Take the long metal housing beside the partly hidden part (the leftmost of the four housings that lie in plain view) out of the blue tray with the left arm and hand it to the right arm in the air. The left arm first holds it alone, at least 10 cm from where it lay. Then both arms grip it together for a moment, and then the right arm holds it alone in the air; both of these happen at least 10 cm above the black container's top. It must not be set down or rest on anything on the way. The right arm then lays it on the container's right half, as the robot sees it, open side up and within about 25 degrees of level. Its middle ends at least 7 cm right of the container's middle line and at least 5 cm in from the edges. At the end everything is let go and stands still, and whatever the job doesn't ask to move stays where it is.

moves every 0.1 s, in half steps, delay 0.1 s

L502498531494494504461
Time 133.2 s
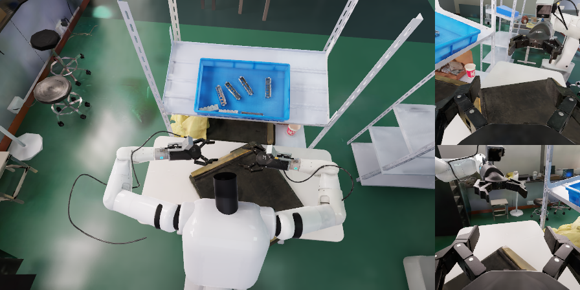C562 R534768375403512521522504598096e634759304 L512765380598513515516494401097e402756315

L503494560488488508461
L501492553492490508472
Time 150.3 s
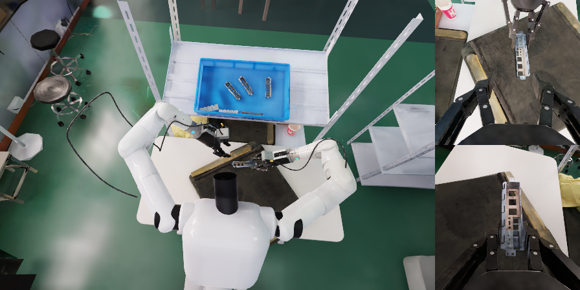C562 R554806379422562506495484599032e635728325 L527778386565576498499498400060e424713354

R552530459494512504490
R551530457494514504490
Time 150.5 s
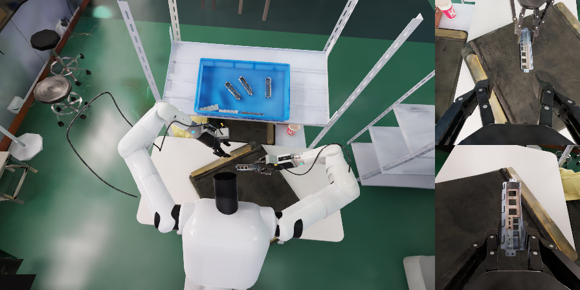C562 R560809375421561508499486599032e638729320 L527778386565576498499498400060e424713354

R552530455491514505490
R553530458492514503490
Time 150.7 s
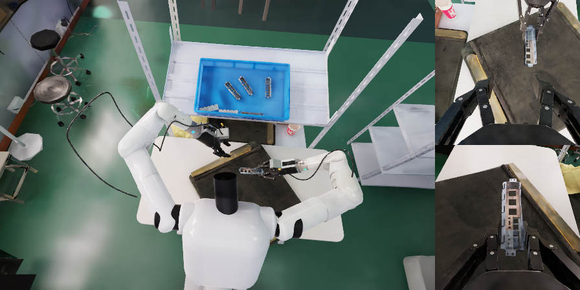C562 R565812370421560510503488599032e640731315 L527778386565576498499498400060e424713354

R551532457492514503490
R550530454494516504490
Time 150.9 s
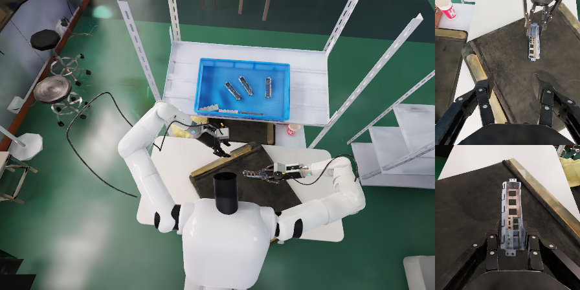C562 R570815366420559512507490599032e641732310 L527778386565576498499498400060e424713354

R550530454493516501490
R550532454493516501490
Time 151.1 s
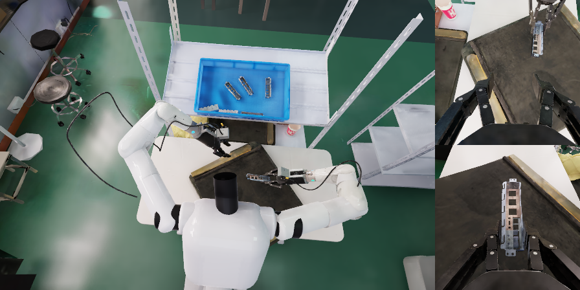C562 R576819361421559516514492599032e643732305 L527778386565576498499498400060e424713354

R548532453493514501490
R550534450491516501490
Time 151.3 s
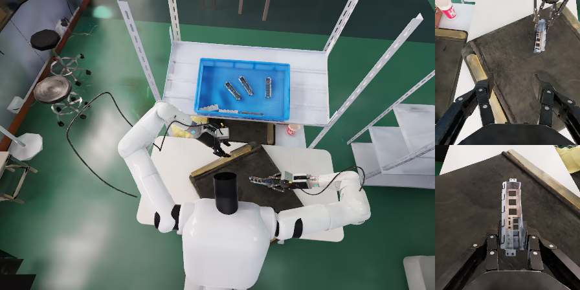C562 R579821358421559518517493598032e644732301 L527778386565576498499498400060e424713354

R547532451491516501490
R548534449492516499490
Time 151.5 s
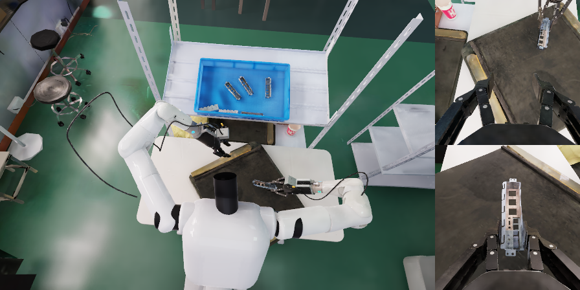C562 R585825352422559521524496597032e645732297 L527778386565576498499498400060e424713354

R546532448492516499490
R547536451492516499490
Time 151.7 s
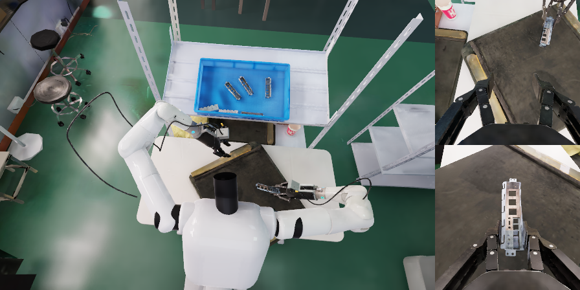C562 R589827348423560523527497596032e645732295 L527778386565576498499498400060e424713354

R547538453492516499490
R538536453492514499490
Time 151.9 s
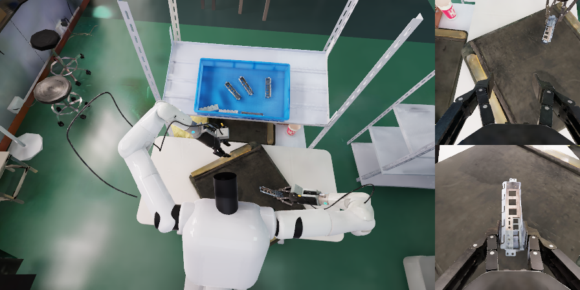C562 R594831344425561526532499595032e645733292 L527778386565576498499498400060e424713354

R523524466494510499490
R513526480496508500490
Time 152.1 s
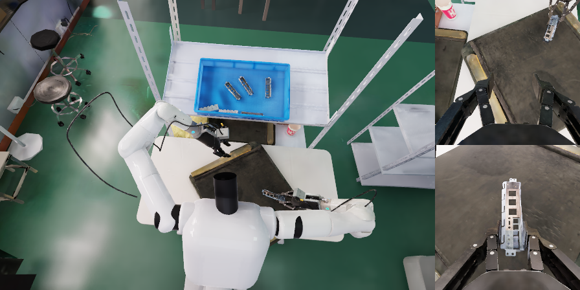C562 R597834339427562528537501593032e645734291 L527778386565576498499498400060e424713354

R510530487498508499490
R506532485498506499490
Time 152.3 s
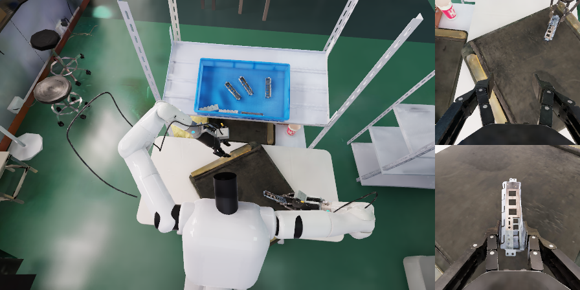C562 R599837338428562530540501592032e645735290 L527778386565576498499498400060e424713354

R505526489
R503520493497504501490
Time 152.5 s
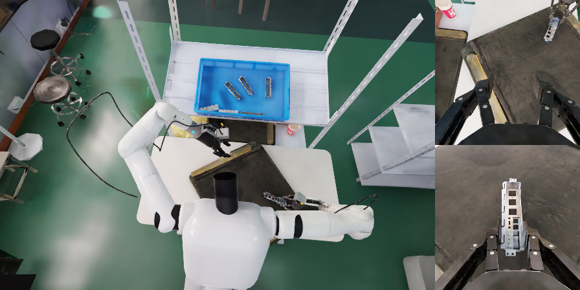C562 R600839338428563531541501591032e645736290 L527778386565576498499498400060e424713354

R501516494
R501514492498504499490
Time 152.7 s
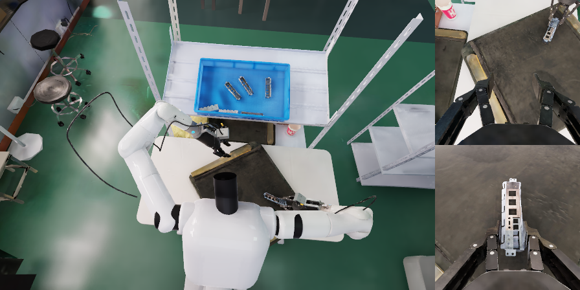C562 R600841337429563532542502591032e645738290 L527778386565576498499498400060e424713354

R501514494
R505514493
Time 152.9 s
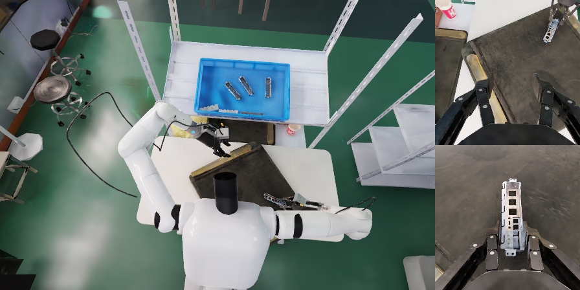C562 R600842336429563532543502590032e645738290 L527778386565576498499498400060e424713354

R504514495500502500490
R497506497
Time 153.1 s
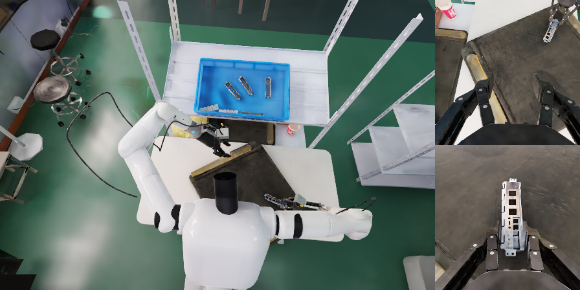C562 R601844336430563532543502590032e644739290 L527778386565576498499498400060e424713354

hold
hold
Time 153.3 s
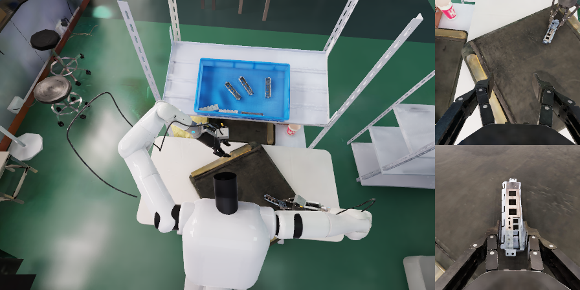C562 R601844335430563533543502590032e644740290 L527778386565576498499498400060e424713354

hold
R499502502
R499506502
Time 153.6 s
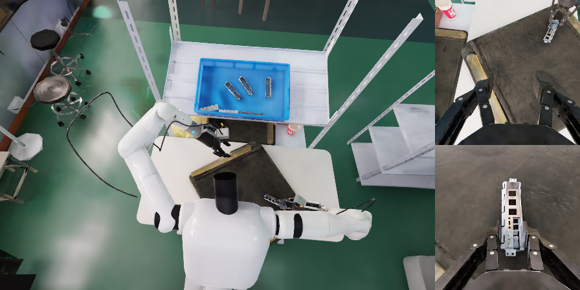C562 R601844336430563533544502590032e644740290 L527778386565576498499498400060e424713354

R497504501500500500529
R498500499500500500529
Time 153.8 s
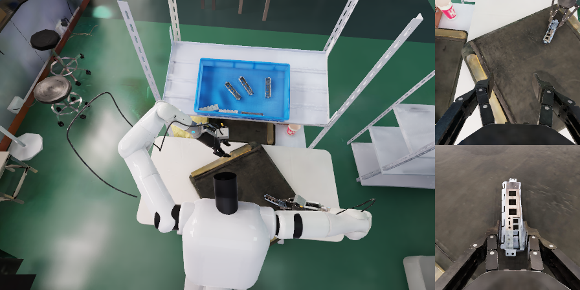C562 R601845336430563533544502590034e644741290 L527778386565576498499498400060e424713354

R503496499500500500525
R504496500500502500508
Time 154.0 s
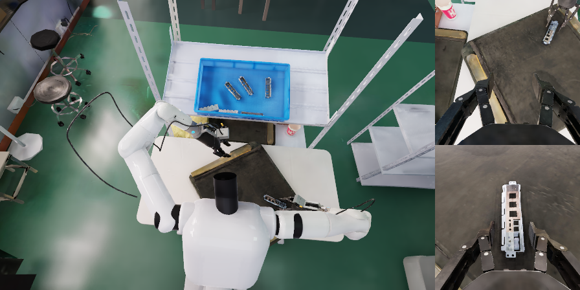C562 R600845336429563533544502590056e644741290 L527778386565576498499498400060e424713354

R510476498
R514460493
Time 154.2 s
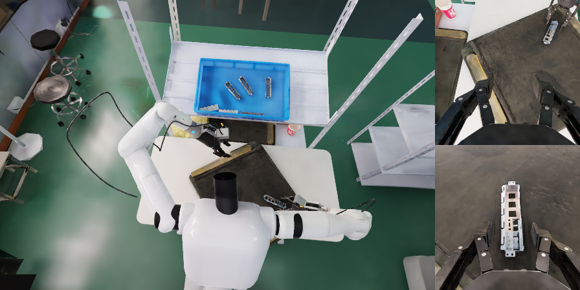C562 R601844335429563533544502590060e644740290 L527778386565576498499498400060e424713354

R523444492
R525434491
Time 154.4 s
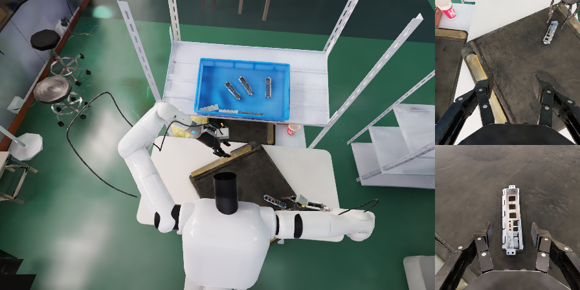C562 R602839335429563533544503590060e645736289 L527778386565576498499498400060e424713354

R528432490
R525432491
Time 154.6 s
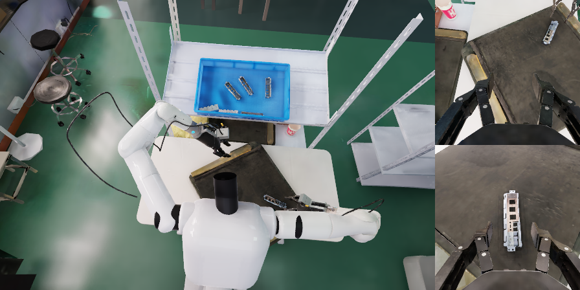C562 R605831333429563533544503590060e646730286 L527778386565576498499498400060e424713354

R515460496
R506486501
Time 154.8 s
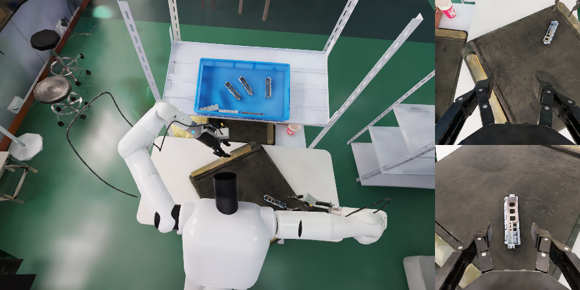C562 R607826333430563533545502590060e646727285 L527778386565576498499498400060e424713354

hold
hold
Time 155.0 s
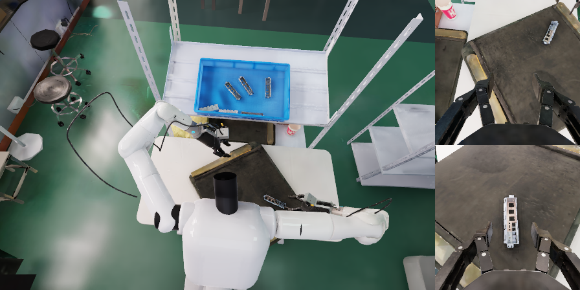C562 R607826333430563533544502590060e647726285 L527778386565576498499498400060e424713354

hold
hold
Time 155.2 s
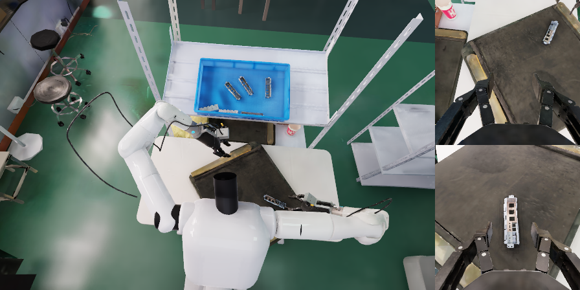C562 R607826333430563533544502590060e647726285 L527778386565576498499498400060e424713354

hold
hold
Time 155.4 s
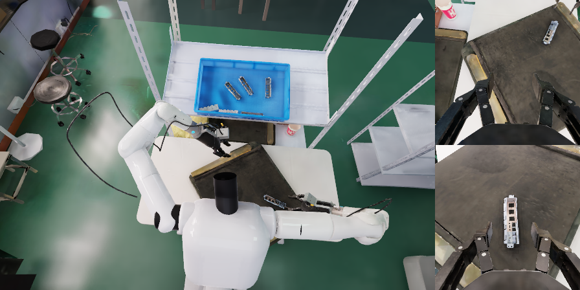C562 R607826333430563533544502590060e647726285 L527778386565576498499498400060e424713354

hold
hold
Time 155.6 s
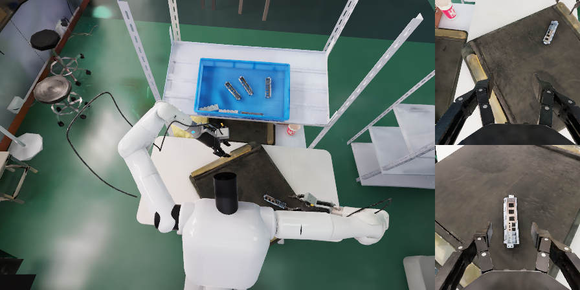C562 R607826333430563533544502590060e647726285 L527778386565576498499498400060e424713354

hold
hold
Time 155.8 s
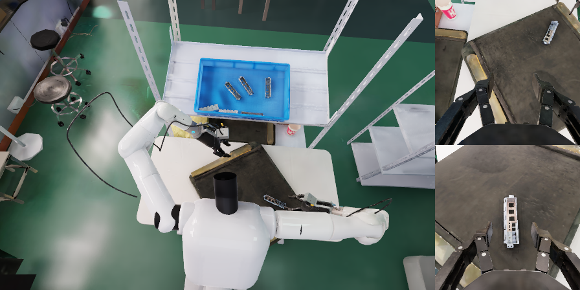C562 R607826333430563533544502590060e647726285 L527778386565576498499498400060e424713354

hold
hold
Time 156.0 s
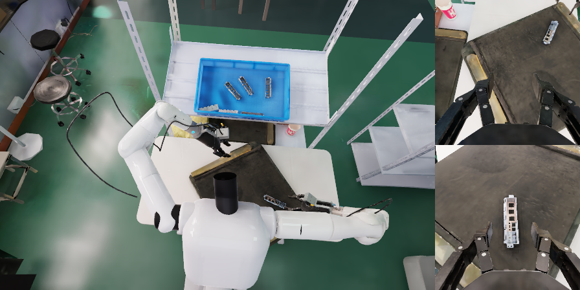C562 R607826333430563533544502590060e647726285 L527778386565576498499498400060e424713354

hold
hold
